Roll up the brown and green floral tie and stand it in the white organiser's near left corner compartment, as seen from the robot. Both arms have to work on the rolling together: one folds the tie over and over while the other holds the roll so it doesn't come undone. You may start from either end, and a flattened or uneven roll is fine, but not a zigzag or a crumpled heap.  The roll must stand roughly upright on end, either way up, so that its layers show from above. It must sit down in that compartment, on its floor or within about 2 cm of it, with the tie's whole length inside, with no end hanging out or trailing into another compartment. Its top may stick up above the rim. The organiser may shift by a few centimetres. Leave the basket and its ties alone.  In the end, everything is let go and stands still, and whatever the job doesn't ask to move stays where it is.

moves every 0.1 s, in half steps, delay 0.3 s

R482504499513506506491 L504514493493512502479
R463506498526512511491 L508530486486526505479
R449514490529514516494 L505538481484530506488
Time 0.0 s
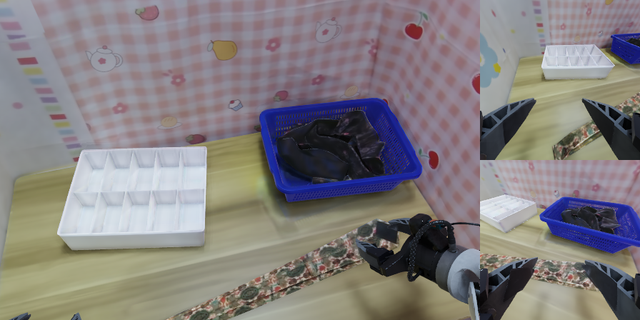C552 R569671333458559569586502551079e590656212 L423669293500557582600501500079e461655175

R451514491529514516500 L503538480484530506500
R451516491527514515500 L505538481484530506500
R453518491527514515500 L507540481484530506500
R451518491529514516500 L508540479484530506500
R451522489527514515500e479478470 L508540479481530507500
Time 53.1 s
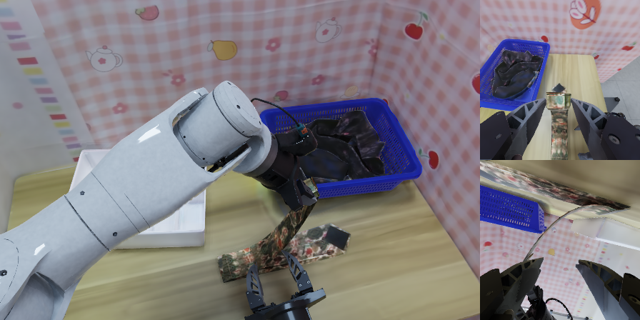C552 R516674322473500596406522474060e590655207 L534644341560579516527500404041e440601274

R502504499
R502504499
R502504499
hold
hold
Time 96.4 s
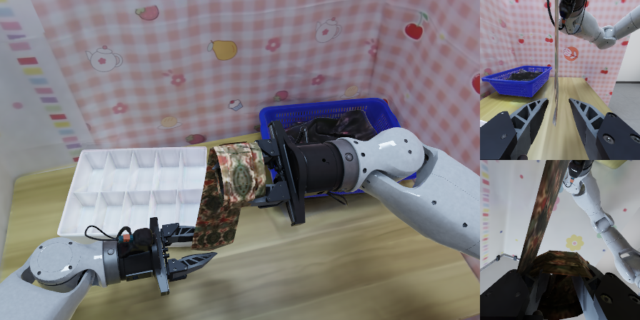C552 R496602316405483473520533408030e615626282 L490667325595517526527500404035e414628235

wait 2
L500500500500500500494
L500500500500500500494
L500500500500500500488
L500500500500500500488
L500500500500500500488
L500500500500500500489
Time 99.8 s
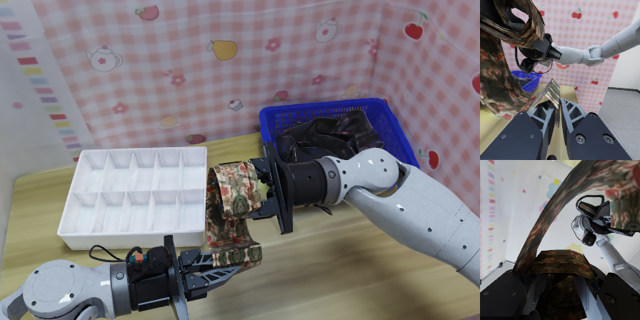C552 R494622323405483474519533408033e609632283 L503648306595517527528493404004e406619219

R497514497 L513450489494500498500
R497512497 L515438492488500497500
R497510495 L512448493494500498500
R495510495 L510450501492500498500
R495510495 L511438507486498496500
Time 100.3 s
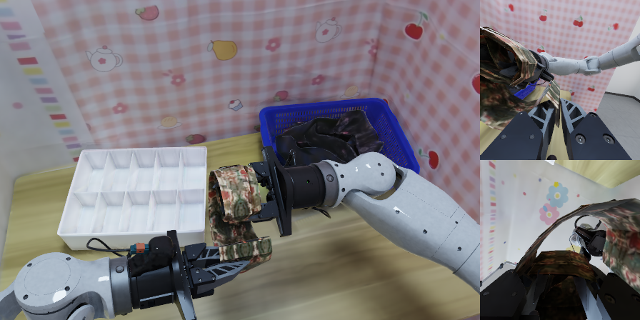C552 R494625324405483474519533408033e608633283 L506635304595517527530483406004e405616218

R495508495 L511448507495500497500e503506511
R497506495 L509450513493500496500e506512518
R497504495 L506442522485498494500
R495502495 L506450518491500495500
R496502493 L499462533489500495500
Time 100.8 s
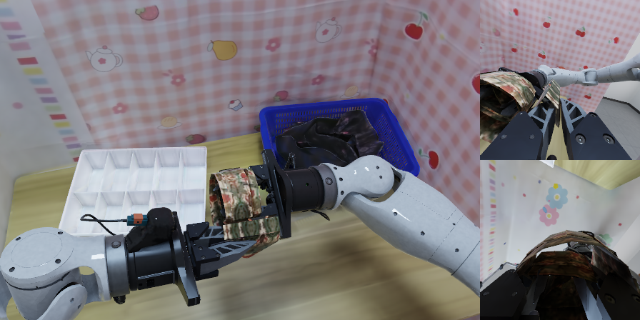C552 R494627324405483474519533408033e608634282 L508623306595518527531473409004e405615221

R496502491 L495466550481498493500
R496500491 L498472539489498495500
R497498489 L494484538493498496500
R499500489 L493492542489500495500
R499502489 L495492542489500495500
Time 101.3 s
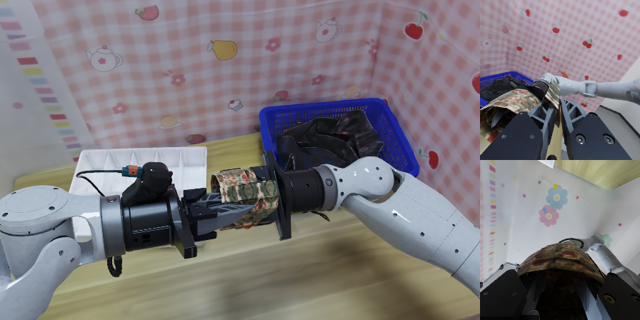C552 R494627324405483474519533408033e608634282 L507614316595518527532461414004e407616229

R499502489 L498494524495500497500
R499500489 L496496522499500498500e510510517
R501500490 L496502524496500499500
R501502490 L494502523
R499502489 L492502521
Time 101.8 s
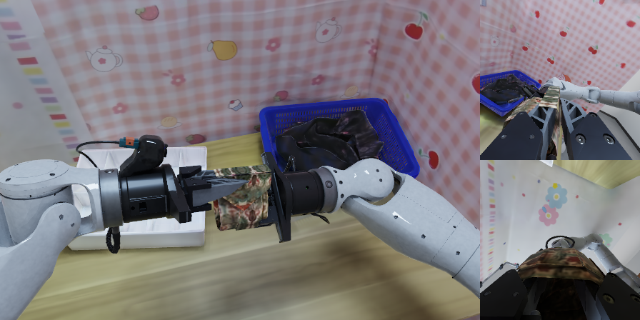C552 R494627323405482474519533408032e609634282 L505613324595518526532454417004e410617236

R499502489 L492502521499498498500
R499502487 L492500521
R499502487 L491500518
R500500485 L490500520
R500500485 L488502522499494502500
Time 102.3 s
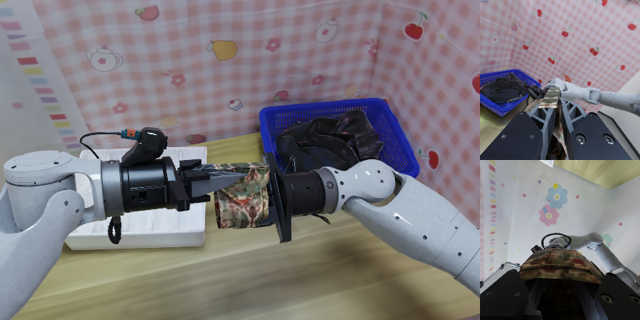C552 R495627323405482475518533407030e609634281 L504614327596517525530451418004e411618239

R498502485 L487502524
R498502485 L486502521
R498502485 L487502517
R498502485 L488502515
R498502485 L488502515
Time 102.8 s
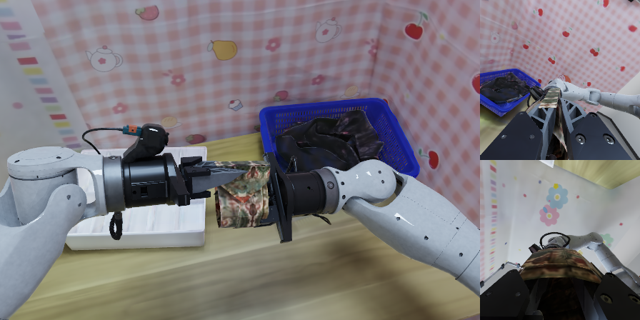C552 R495627323405482476518533407029e609634281 L505614328596517524529450419004e412618241

R498502485 L488502515
R498502485 L488502515
R498502485 L488500515
R498502485 L488500515
R498502485 L488502515
R498502485 L488502515
R500502485 L488502515
R500502485 L488502515
R497502487 L488500515
R497502487 L488500515
R499502487 L489502511502496501532
R499502487 L489502510502496501532
R499500487502496501505 L491500512500496500523
R499498496502498501505 L493500512500498500505
L490498528
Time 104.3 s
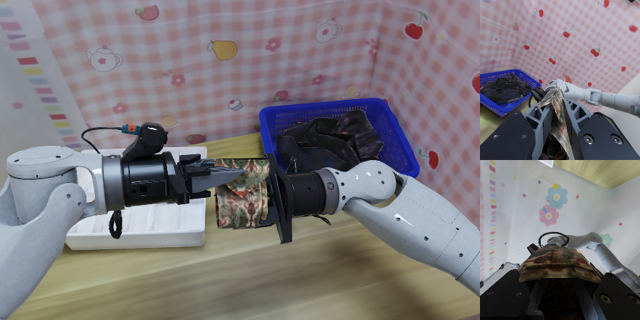C552 R495627321405483474519533408029e609634281 L504614329595517525530451418030e412618241

L487498542
L484502552
L481506555
L480520553
L478532552
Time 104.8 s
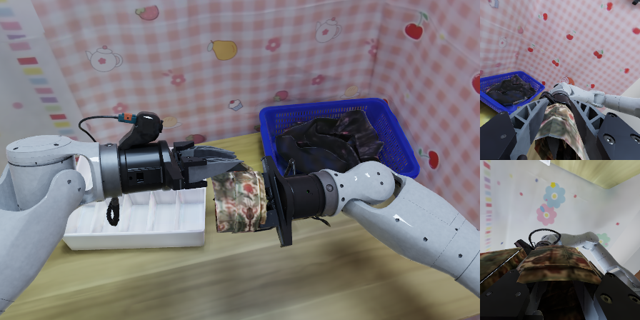C552 R494627321405483473520534408029e609634281 L501614337595517526531451419035e415617246

L474546536
L468550520
L449536499
L436520485
L451506489
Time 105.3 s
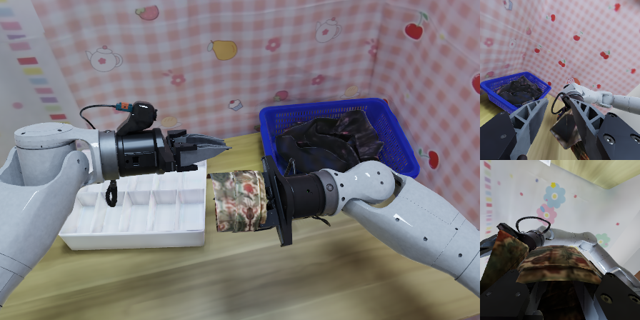C552 R494627321405483473520534408030e609634281 L495622347595517526531451418035e418616251

L460508479502498499500
L457508459507500496500
L453512444510498494500
L466510433514500493500
L485508457507502496500e487518457
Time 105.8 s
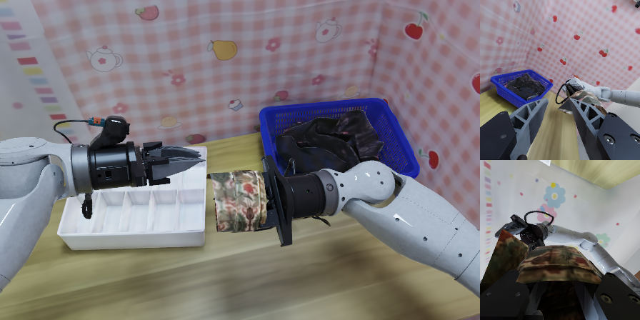C552 R494627321405483473520534408030e609634281 L483625341595515527531453417035e415617246

L490508460508502494500e491520462
L493502455513502491500
L488508453510500494500
L493504473
L496502478503500497500
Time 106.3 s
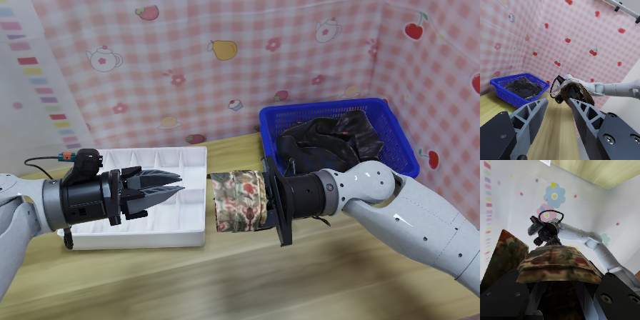C552 R494627321405483473520534408030e609634281 L478627329596507527527460413035e410620234

L494502476505500497500
L492504475505500497500
L495502480
L496502484502500499500
L495500486504500499500
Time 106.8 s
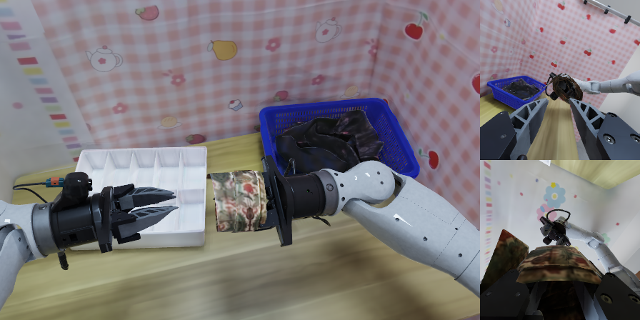C552 R494627321405483473520534408030e609634281 L477628323596503527526463411035e408620227

L495500488
L497502489502500499500
L497502489503500497500
L497502489
L498500493
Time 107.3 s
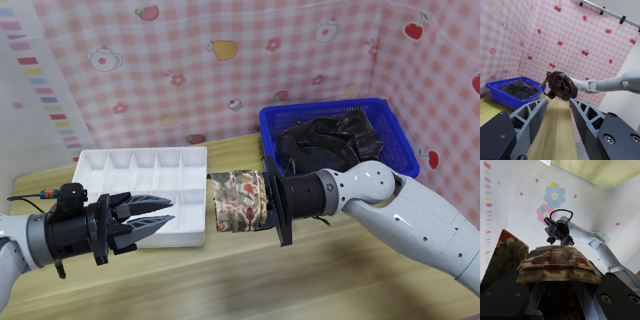C552 R494627321405483473520534408030e609634281 L476628320596501527526465410035e407620224

L497498497
hold
hold
L504494507489492493540
L512490516479486486540
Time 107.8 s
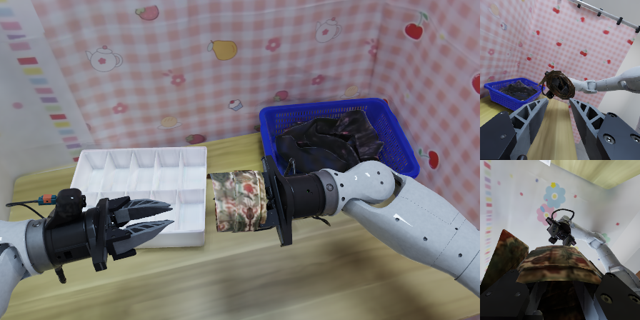C552 R494627321405483473520534408030e609634281 L476629318596500527525465410035e407620222

L521492516473484485530
L521492516473484485511
L519492513473484485500
L519492513474484483500
L521492514476484483500
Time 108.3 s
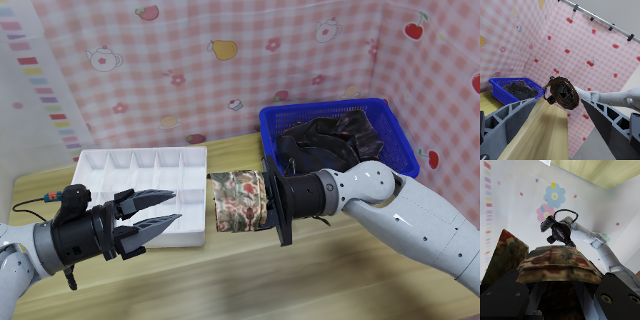C552 R494627321405483473520534408030e609634281 L479626323592495539531447421078e407620220

L521492514473484485500
L521490516473484485500
L523490516475484485500e506516493
L526490519475484485500e509520498
L530486518474486483500
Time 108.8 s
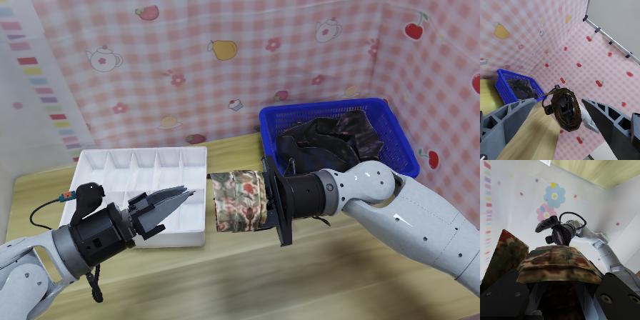C552 R494627321405483473520534408030e609634281 L484624328583493555532425442078e407622217

L538486527476486483500
L545488533477486484500
L554490537488492491500
L558494538
L540496529
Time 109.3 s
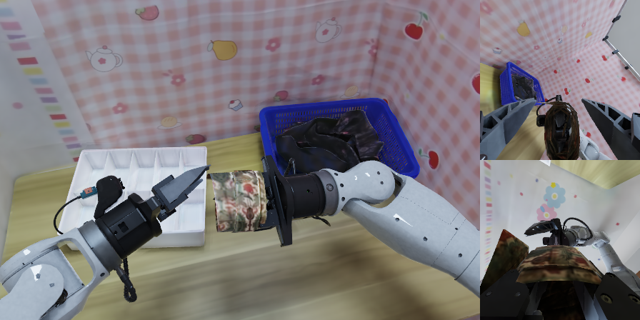C552 R494627321405483473520534408030e609634281 L493621336573496569526409467078e410626220

L518502503
L507510481
L506514471
L506514469e499508473
L503510480e501508482
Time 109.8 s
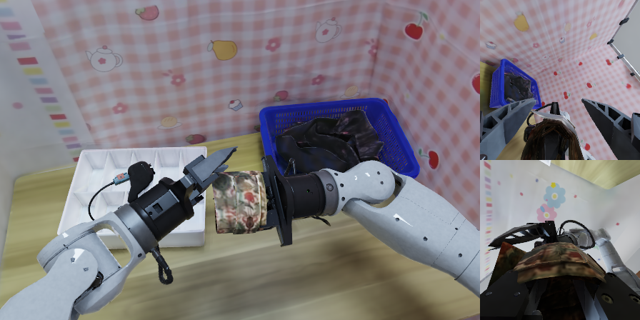C552 R494627321405483473520534408030e609634281 L499621339572496569526409468078e413631225

L500508484
L498506483
L499506481
L499504487
L501502490
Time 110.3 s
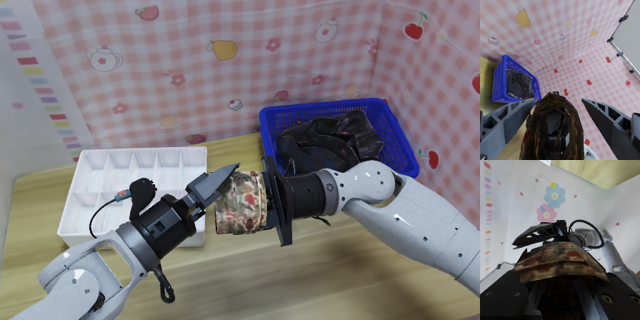C552 R494627321405483473520534408031e609634281 L500624334572496569526409468078e412631221

L498502491
L499502489
L497502489
L497502489
L496502491
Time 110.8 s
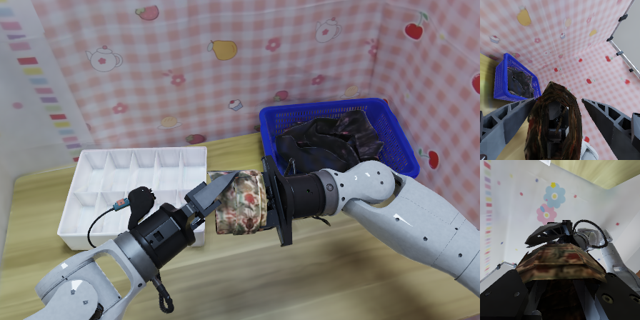C552 R495627321405483473520534408031e609634281 L500625331572496569526409468078e411630218

L499502496
hold
hold
hold
hold
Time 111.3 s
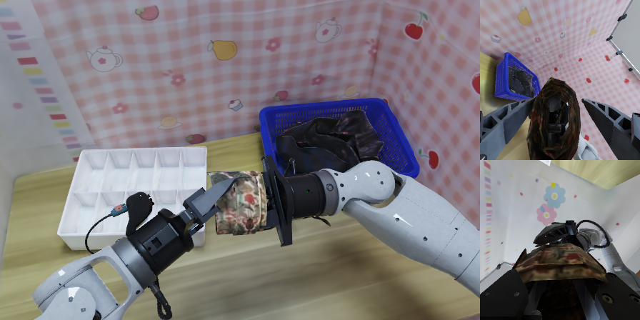C552 R494627321405483473520534408031e609634281 L500625329572496569526409468078e410629216

hold
L501508490
L501518480
L503526474
L503526474
L503522482
L500520492
L498516499
L495516505
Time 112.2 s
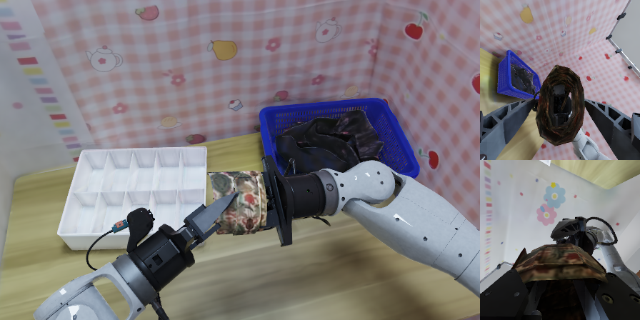C552 R494627321405483473520534408031e609634281 L500629324572496569526409467078e410629213

L495510511
L494506515
L493502517
L493500519
L492500521
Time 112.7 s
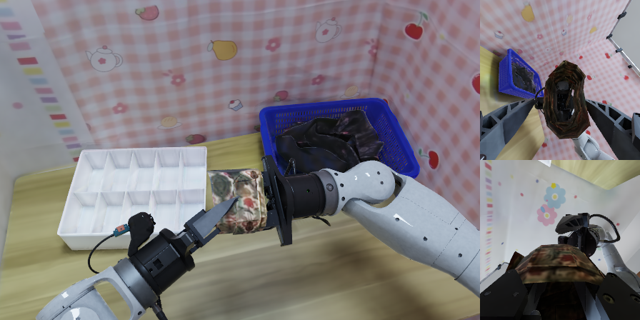C552 R495627321405483473520534408032e609634281 L500631325573495568525409467079e410629213

L493500519
L493500512
L493502512
L492500514
L492502514
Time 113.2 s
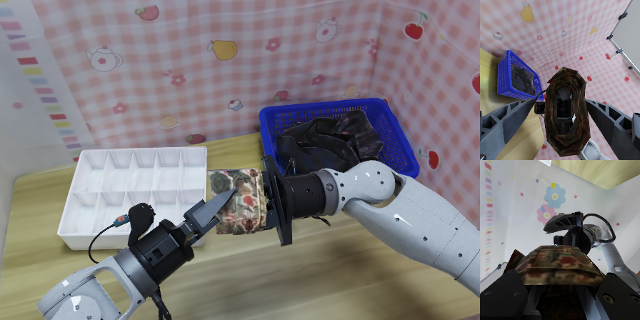C552 R495627321405483473520534408032e609634281 L499630328573495568525409467079e411630215

L492502514
L493500512
L493502511
L494504507
L495504505
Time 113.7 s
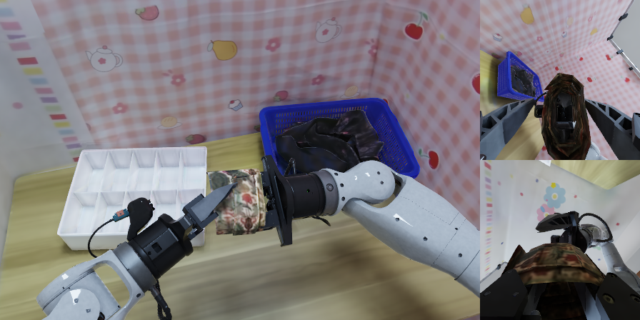C552 R495627321405483473520534408032e609634281 L499629330573495568525409467079e411631217

L495504505
L495504505
L495504505
L497504503
L497504503
L498502501
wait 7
L500492494498500499494
L500484485498500499494
L501482480500500500487
L506484477502502501487
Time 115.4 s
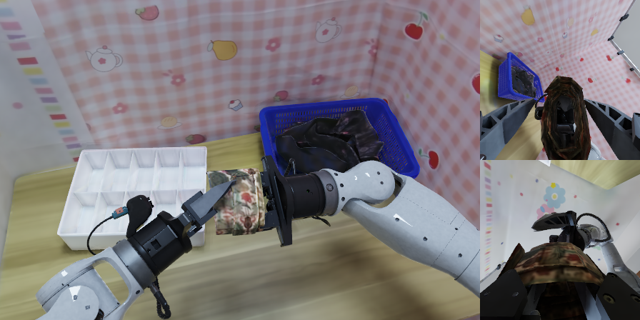C552 R494627321405483473520534408032e609634281 L498629331572497569525408469076e411630216

L509488484502502499487
L509492490501502498487
L510494492501504498487
L508494492502504499487
L508494492502504499487
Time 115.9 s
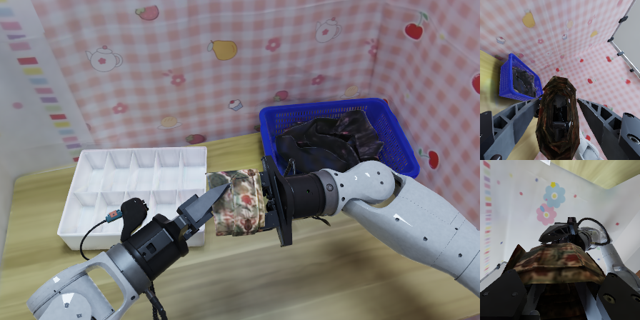C552 R494627320405483473520534408033e609634281 L497627329571497570526409469060e410628214

L510494492501502498494
L510494494501502498494
L508494494501504498494
L508496494500504500504
L508496494
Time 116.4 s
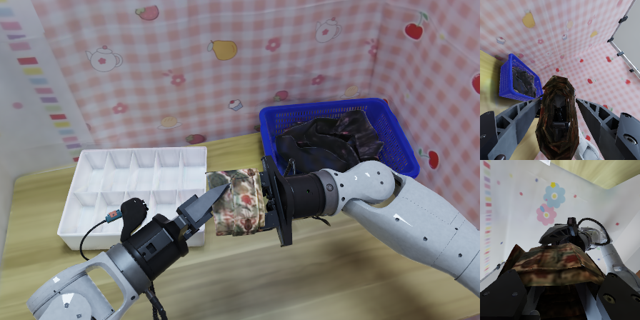C552 R494627320405483473520534408033e609634281 L497627329571497570526409469058e410628214

L508496494
L508496494
L507496496
L507496496
L508496494
L508496494
L507496496
L507496496
R499500502500502500487 L508496494
R501500502500502500487 L508496494
R506502500500500500493 L507496496
